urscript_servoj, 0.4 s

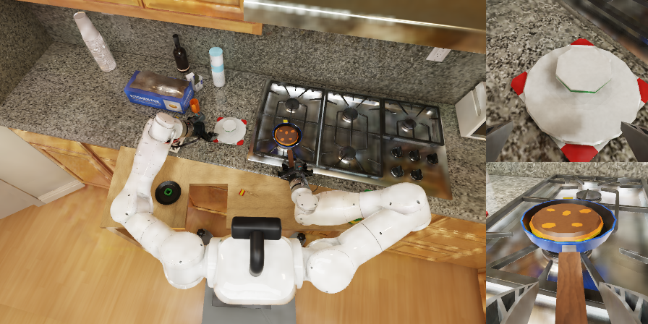R joints -153 34 119 -141 95 -28 -65, 460 -161 52, 91 8 -41, 8 -100 -1, 50. L joints 29 -37 -41 -75 -35 45 -49, 609 202 69, 48 -54 -69, -74 -67 0, 84. Camera -111 20 1102, 47 3 -88, 3 -100 -1
servoj([-2.6758, 0.5890, 2.0826, -2.4522, 1.6598, -0.4812, -1.1282]) # right
rq_move(109) # right
servoj([0.5146, -0.6530, -0.7211, -1.3173, -0.6097, 0.7790, -0.8628]) # left
rq_move(7) # left

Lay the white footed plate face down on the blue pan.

rq_move(108) # right
servoj([0.4871, -0.7153, -0.7004, -1.2767, -0.5976, 0.7623, -0.8575]) # left
rq_move(2) # left
